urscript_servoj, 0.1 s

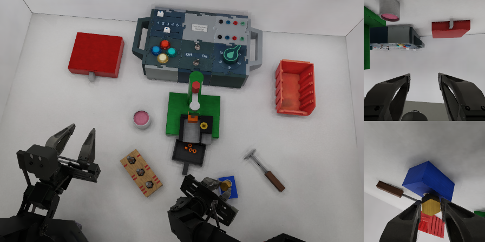R joints 69 29 35 -41 61 -52, 197 -106 51, 40 -55 -74, 52 80 -31, 24. L joints -9 -10 85 1 -56 0, 288 253 184, 94 -15 -31, 15 99 0, 45. Camera 154 16 774, 29 1 -96, 9 -100 1
servoj([1.1990, 0.5047, 0.6184, -0.7227, 1.0621, -0.9015]) # right
rq_move(168) # right
servoj([-0.1500, -0.1809, 1.4765, 0.0095, -0.9855, 0.0016]) # left
rq_move(89) # left

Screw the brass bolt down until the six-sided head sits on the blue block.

servoj([1.1983, 0.4126, 0.6438, -0.7005, 1.0644, -1.0002]) # right
rq_move(255) # right
rq_move(85) # left
